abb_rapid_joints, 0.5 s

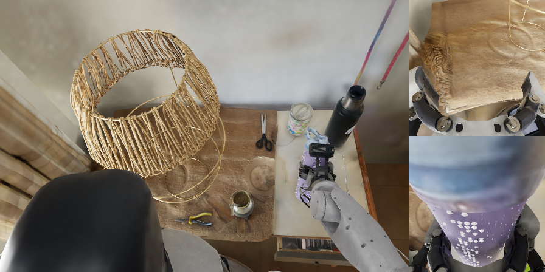R joints -7 10 -17 -123 2 26 16, 431 -403 131, 78 2 -63, -6 -99 -10, 81. L joints 155 -84 -120 -130 66 -35 2, 247 343 140, 93 -25 -28, -25 -97 4, 126. Camera 2 -198 1086, 49 16 -86, 8 -99 -14
T_ROB_R: MoveAbsJ [-7.0,9.7,-16.8,-123.2,2.1,26.3,16.3], vmax, fine, tool0;
T_ROB_R: g_MoveTo 81.0;
T_ROB_L: MoveAbsJ [155.0,-84.0,-120.4,-129.9,66.2,-35.0,2.4], vmax, fine, tool0;
T_ROB_L: g_MoveTo 126.2;

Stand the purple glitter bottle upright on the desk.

T_ROB_R: MoveAbsJ [-17.2,9.1,-21.2,-121.7,-3.2,22.3,-17.3], vmax, fine, tool0;
T_ROB_R: g_MoveTo 40.4;
